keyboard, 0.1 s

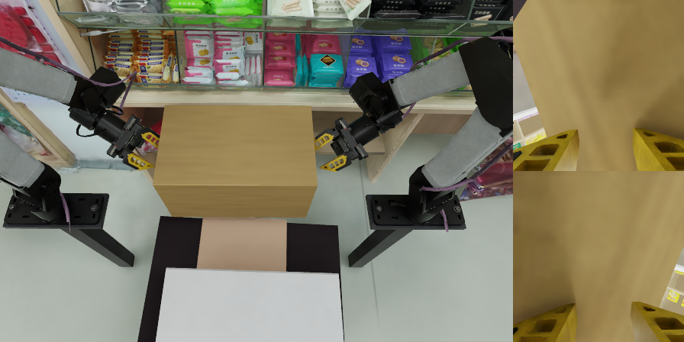R 155 684 380, -83 37 -42, 54 36 -76, 36. L -212 692 384, 81 44 -38, 55 -34 76, 36. Camera 1260, 2 89 45, 100 -2 0

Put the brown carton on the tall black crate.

R> r1 s10 q2 L> r1 s10 e2
